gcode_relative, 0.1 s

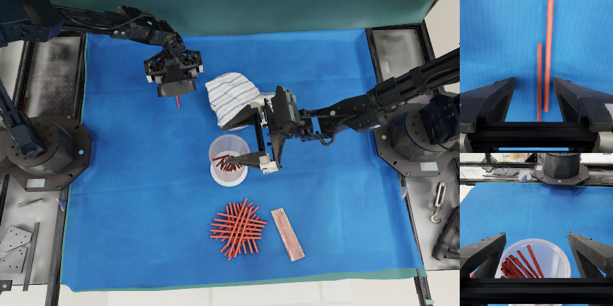R -44 16 174, -9 96 -25, 100 10 0, 67. L 210 148 14, -1 0 -100, -17 98 0, 41. Camera -271 28 795, 32 -2 -95, -4 -100 1

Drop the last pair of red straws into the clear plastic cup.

T1 G91 G1 X0.0 Y0.0 Z0.0 A0.0 B0.0 C0.0 S67.3
T2 G91 G1 X0.0 Y0.0 Z-0.5 A0.0 B0.0 C0.0 S42.1
